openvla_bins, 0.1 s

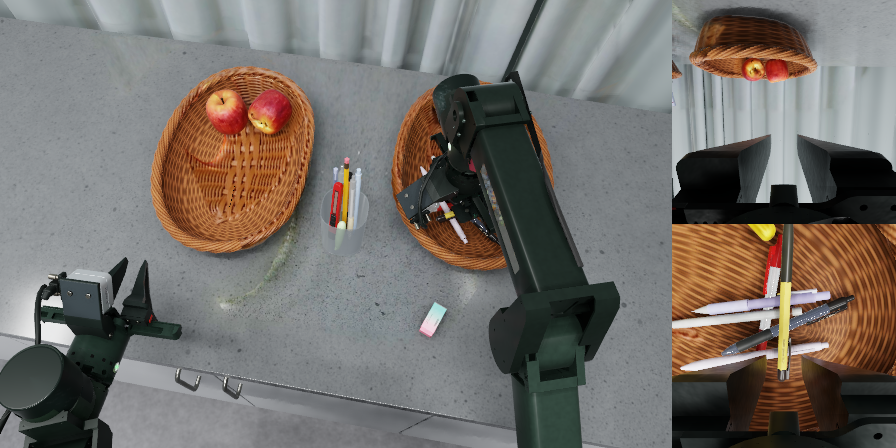R 193 -32 797, 12 39 91, 37 84 -40, 29. L -258 57 652, 14 -80 59, -99 -12 6, 24. Camera 775, 1 -43 -90

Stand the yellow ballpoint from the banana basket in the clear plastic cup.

128 129 129 128 128 128 88 128 128 128 128 128 128 76
